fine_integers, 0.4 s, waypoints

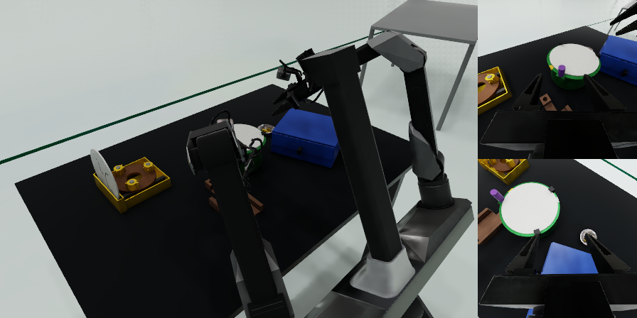R 462 -167 176, 61 50 -62, 64 -77 1, 79. L 408 94 156, 77 -57 -27, -59 -80 1, 73. Camera -218 593 694, 61 -53 -59, -66 -75 0
46166,-16738,17568,-24375,-8986,-11849,7946,40784,9351,15641,21225,-6930,16136,7254

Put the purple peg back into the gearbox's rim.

46167,-16752,17559,-24365,-8983,-11845,7976,39082,11069,16849,21198,-6919,16168,7963
